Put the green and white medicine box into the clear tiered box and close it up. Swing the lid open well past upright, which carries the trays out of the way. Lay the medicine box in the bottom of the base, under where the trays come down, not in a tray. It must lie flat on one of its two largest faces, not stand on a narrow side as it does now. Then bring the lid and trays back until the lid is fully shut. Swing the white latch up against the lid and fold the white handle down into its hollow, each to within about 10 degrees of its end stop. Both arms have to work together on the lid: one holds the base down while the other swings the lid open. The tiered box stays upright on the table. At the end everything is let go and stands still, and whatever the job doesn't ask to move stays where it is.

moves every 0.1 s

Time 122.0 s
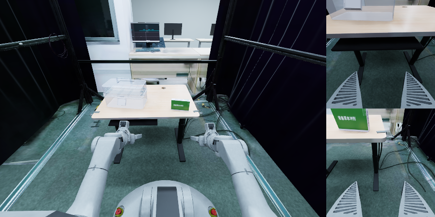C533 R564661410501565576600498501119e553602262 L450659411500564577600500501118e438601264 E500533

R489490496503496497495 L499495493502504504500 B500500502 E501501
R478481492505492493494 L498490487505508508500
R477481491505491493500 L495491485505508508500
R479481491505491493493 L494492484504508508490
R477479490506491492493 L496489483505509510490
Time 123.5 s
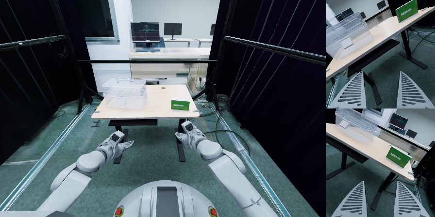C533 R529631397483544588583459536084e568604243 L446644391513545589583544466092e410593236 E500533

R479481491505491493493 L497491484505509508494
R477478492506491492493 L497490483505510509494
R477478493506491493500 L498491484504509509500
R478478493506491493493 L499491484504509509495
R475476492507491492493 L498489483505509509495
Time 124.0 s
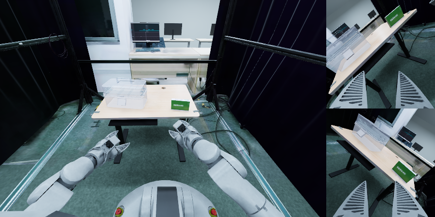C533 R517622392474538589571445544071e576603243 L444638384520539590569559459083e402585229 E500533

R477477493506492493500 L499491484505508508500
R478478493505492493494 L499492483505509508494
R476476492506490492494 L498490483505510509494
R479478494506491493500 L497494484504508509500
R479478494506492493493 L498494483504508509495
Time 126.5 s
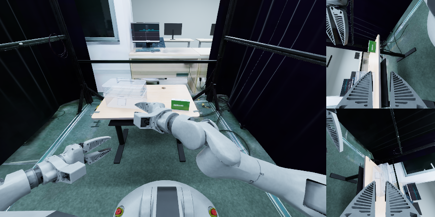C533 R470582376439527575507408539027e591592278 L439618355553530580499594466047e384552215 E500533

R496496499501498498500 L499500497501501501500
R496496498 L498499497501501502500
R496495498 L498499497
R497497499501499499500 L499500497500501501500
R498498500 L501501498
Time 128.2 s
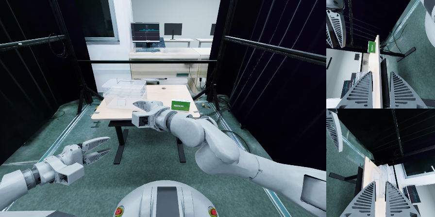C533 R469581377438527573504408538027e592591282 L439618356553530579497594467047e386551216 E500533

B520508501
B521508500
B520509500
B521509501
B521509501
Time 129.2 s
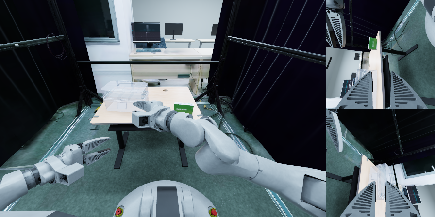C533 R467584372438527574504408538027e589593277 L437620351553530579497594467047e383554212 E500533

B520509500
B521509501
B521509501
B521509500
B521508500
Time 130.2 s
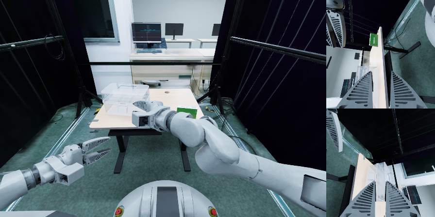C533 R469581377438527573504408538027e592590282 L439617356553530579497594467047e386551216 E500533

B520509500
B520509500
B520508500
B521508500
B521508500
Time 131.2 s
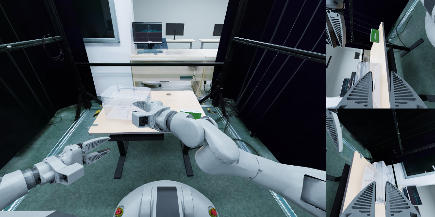C533 R470583372439527574504408538027e591593276 L440620352554530579496594467047e384553212 E500533

B521508500
B520508500
B520508500
B520508500
B520509500
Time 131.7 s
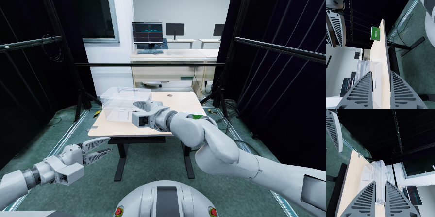C532 R467581378438527574504408538027e590591283 L438618357553530579497594467047e383551217 E500533

B521509500
B521509500
B521509500
B521508500
B521508500
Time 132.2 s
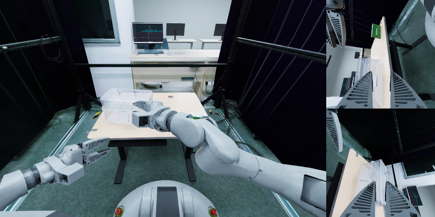C533 R470579379438527574504408538027e592589283 L440615358554530579497594467047e385549219 E500533

B521508500
B521508500
B521509500
B521509500
B521509500
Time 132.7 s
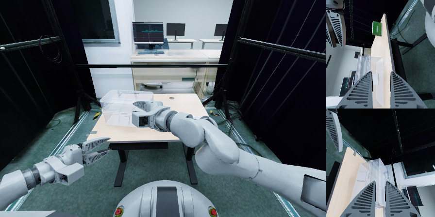C534 R470584376438527574504408538027e593594281 L440621355553530579497594467047e386554216 E500533

B521509500
B520508500
B520508500
B520508500
B521508500
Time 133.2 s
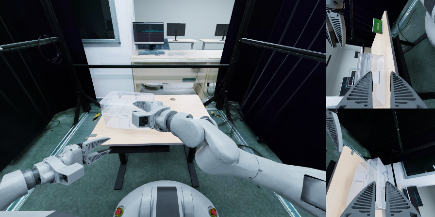C533 R471577376438527574504408538027e593586280 L441613355554530579497594467047e386547216 E500533

B521509500
B521509500
B521509500
B521509500
B521508500
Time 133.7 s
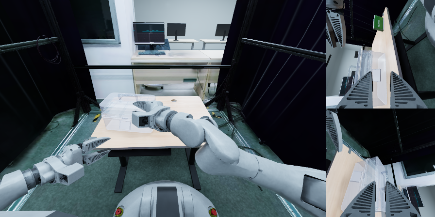C533 R468579375438527573504408538027e590589280 L438616354553530579497594467047e384549214 E500533

B521508500
B520508500
B520508500
B520509500
B521509500
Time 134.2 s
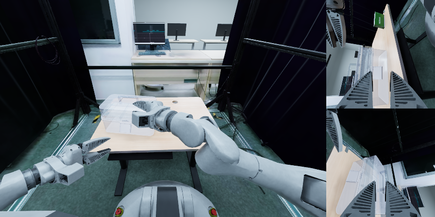C534 R471583374439527574504408538027e592593277 L441620353554530578496594467047e385553214 E500533

B521509500
B521509500
B521508500
B521508500
B521508500
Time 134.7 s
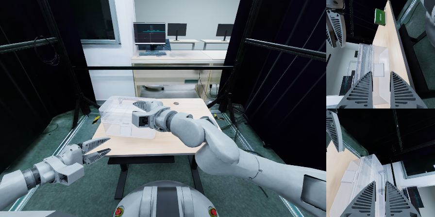C534 R466582375438527574504408538027e588592279 L436619354554530579497594467047e381552214 E500533

B521508500
B521509500
B520509500
B520509500
B520509500
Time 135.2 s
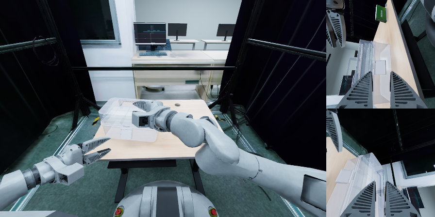C533 R469580376439527574504408538027e590589280 L439616355554530579496594467047e383550216 E500533

B521508500
B521508500
B521508500
B521508500
B521509500
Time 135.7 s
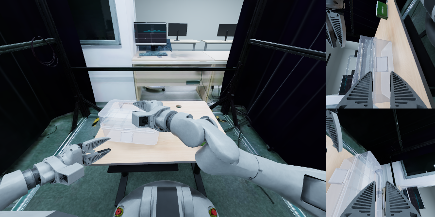C533 R469578377438527574504408538027e591588282 L439615357553530579497594467047e384548217 E500533

B521509500
B521509500
B521509500
B521508500
B520508500
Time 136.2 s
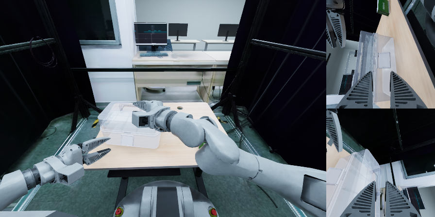C533 R469581376438527574504408538027e591591280 L439618355554530579497594467047e384551215 E500533

B520508500
B520508500
B521509500
B516507500
B512505500
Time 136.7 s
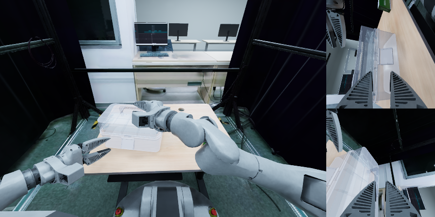C533 R465581374439527574504408538027e587591277 L435618353554530579496594467047e379551214 E500533

B507504500
hold
hold
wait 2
R492508509500499501500
R484517517
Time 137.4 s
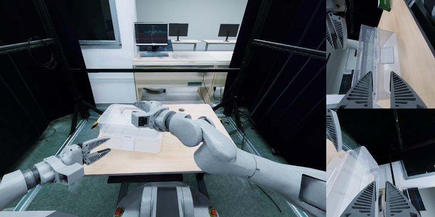C533 R467583376437527573504407538027e590592280 L438618354553530579497594467047e384552214 E500533

R488514514
R485511513499499500500 L500500502
R481512518 L500501504
R478509522 L499502506
R477507521 L498502506
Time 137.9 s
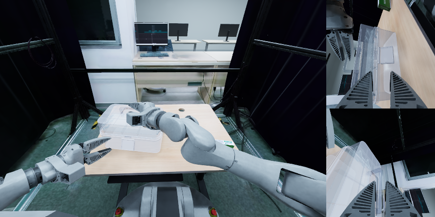C533 R458591387437528572503408538027e582592284 L438619355553530579496594466047e384552215 E500533

R484502520 L498501507
R491498518 L498501507
R497493518499499501500 L498500507
R500491517497500502500 L498500507500499500500
R501490517493500502500 L499501507
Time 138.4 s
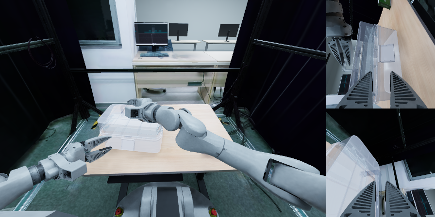C533 R455591395436531571504410543027e576590290 L438620358553530579497594467047e383553218 E500533

R500490516490500502500 L499502506
R501487517489500502500 L498502506
R501488516489500502500 L498502507500498500500
R501489516491501501500 L499501511
R501491514492501501500 L501500514
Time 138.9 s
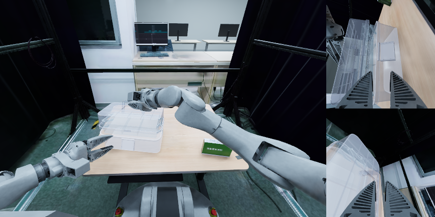C533 R456589402435542564505419558027e572585298 L438621361552530580497594466047e383554220 E500533

R501492511494500502500 L500499516
R501493509495500502500 L499500516
R500495505496500501500 L499504511
R500495505 L499508505
R500495504498501501500 L498510502
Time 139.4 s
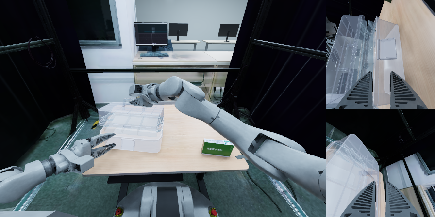C533 R456587405435547560506425565027e569581302 L439624366552530580497594466047e383556225 E500533

R500496504 L498510502
R501496508495500501500 L498505501
R501497512492500501500 L499504500
R502495518490500502500 L499504499
R501496520488500502500 L499504499
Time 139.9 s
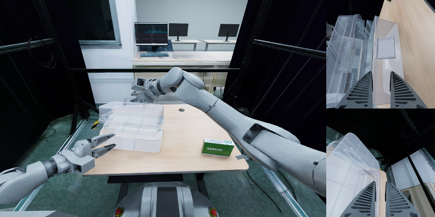C533 R457588410434554553507435576027e564576308 L439625366552529580498594467047e383557226 E500533

R502497523486501502500 L498504499
R501497524485500503500 L498504498
R501498523485500503500 L499504499
R501500522485500502500 L499504499
R500499518487500502500 L499504499
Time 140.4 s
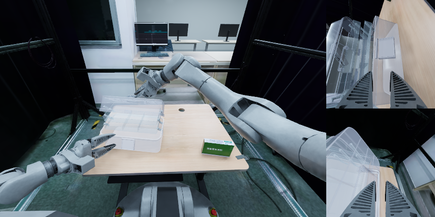C533 R459591421432564536509459591027e554561317 L439625366552529580498594467047e383557226 E500533

R499498515490501502500 L499504499
R498496508495500501500 L498496496
R497495502 L498488494
R497496500 L500475490507500499495
R498498499 L501468487514500498495
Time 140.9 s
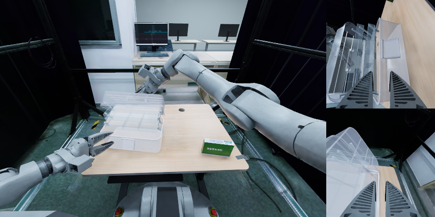C533 R459591424432566532510465593027e548553320 L437618364552524582497596474044e383557222 E500533

R498497499 L502468488516500497493
R498497499 L501468491516499497495
R499498500 L500469497516498498493
L501470500517498498495
L502471505517498497495
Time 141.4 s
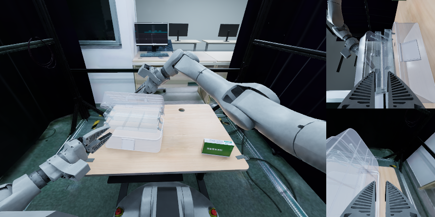C533 R458591424432566532510465593027e548553320 L439604361551500586500600500033e388562216 E500533

L499473508517497497500
L500475513518497497500
L500478517518496497500
Re505498502 L500478521517496497500
Re506498502 L500480520515497497500
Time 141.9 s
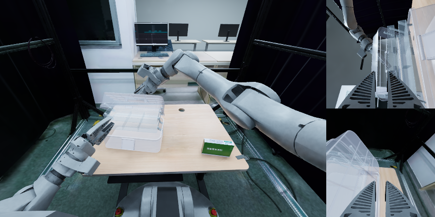C533 R458590423431565531510465593027e549553320 L441594368547470583505595531031e394575223 E500533

R503500503 L499485514510498498500
L500489512506498499500
L502491511504498500500
L502491510503499500500
L502493508503499499500
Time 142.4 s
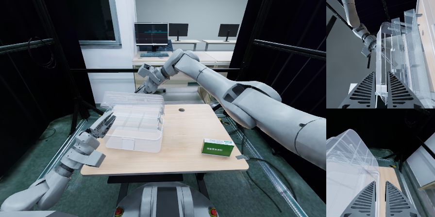C533 R458590424432566532510465593027e549552320 L442590373545463581505592539031e396580229 E500533

L502495507
L501495506
L501496505502500500500
L501496504
L500495505e506507502
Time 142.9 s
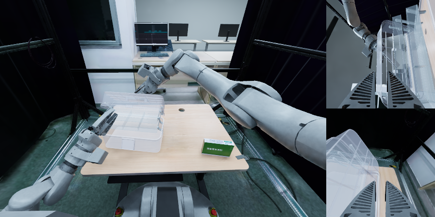C533 R458590424432566532510465593027e550552320 L443589376545461580505591542031e397582232 E500533

L501496504e507507501
L500497502
L499498501
L499498500
L499498500
L499498500
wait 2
L504496509
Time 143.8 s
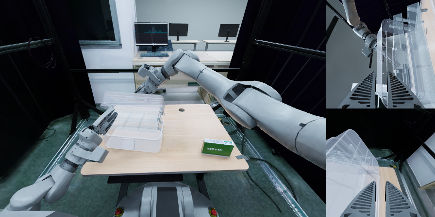C533 R458590424432566532510465593027e550552320 L443588377544460581505591542031e399584232 E500533

L508494517
L511491520501500499495
L510489521501500499495
L505492513501499500494
L500496505501499500494
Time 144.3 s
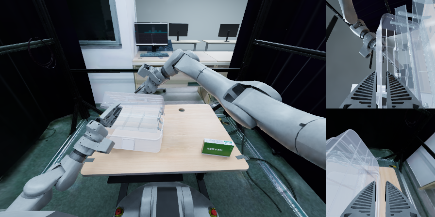C533 R458590424432566532510465593027e550552320 L447584385544460580505590542023e400586238 E500533

L500499501500500500494
L500500501500500500494
L500500500500500500494
L500500500500500500494
L500500500500500500495
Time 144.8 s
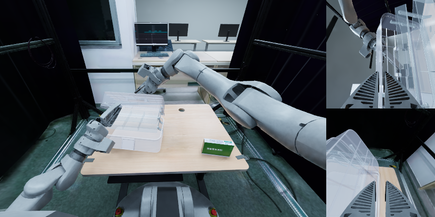C533 R458590424432566532510465593027e550552320 L448584385544460580505590542011e400586238 E500533

L500500500500500500495
L500500500500500500495
L500501500500500500495
L500501500500500500495
L500501500500500500495
L500501500500500500495
R501499498501500500500 L500501500500500500507
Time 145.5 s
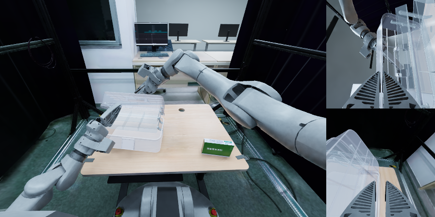C533 R458590424432565532510464593027e550553320 L448584385544459580506590543005e400586238 E500533

R502498496503501500500
R510494492
R519489488
R524482491499501503500
R524479493499501506500
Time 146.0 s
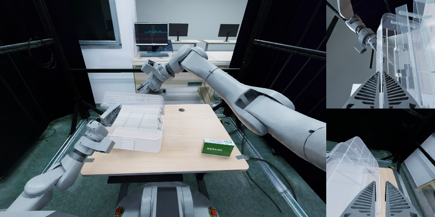C533 R464582420430562535512462592027e560558319 L448584385544459580506590543005e400586238 E500533

R522476495499501512500
R520474497499502516500
R514487498499502511500
R510490489502503511500e522525483
R509482480504504516500e526539472
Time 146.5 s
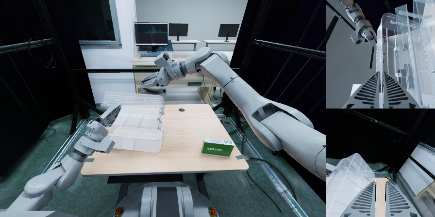C533 R471569417418543539524465590027e570567313 L448584385544459580506590543005e400586238 E500533

R514487473504506517500
R511492468503506517500
R505502477501503509500
R503505475501504509500
R505495470502507513500
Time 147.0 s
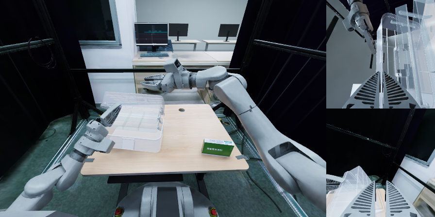C533 R475562405415520549541466585027e576586296 L448584385544459580506590543005e400586238 E500533

R502502470500505511500
R501508469499504509500
R503507467499506510500
R501508470499504508500
R500513470497504507500
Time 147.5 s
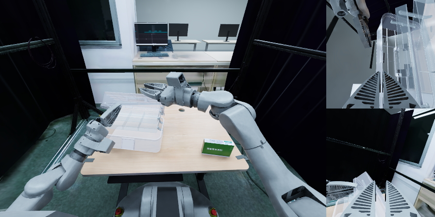C533 R476564390418507556553474581027e575599274 L448584385544459580506590543005e400586238 E500533

R502515469497505506500
R501516471496504505500
R503520475495505504500
R503524475495506503500
R502524477495504502500
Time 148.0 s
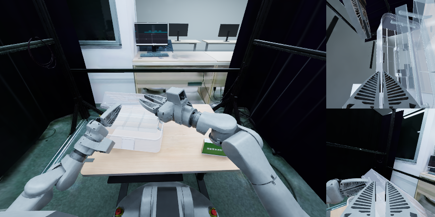C533 R477572377422505562561483578027e573604254 L448584385544459580506590543005e400586238 E500533

R500527478493504502500
R501530479492506502500
R501530479492505501500
R502532483492506502500
R502535486492507502500
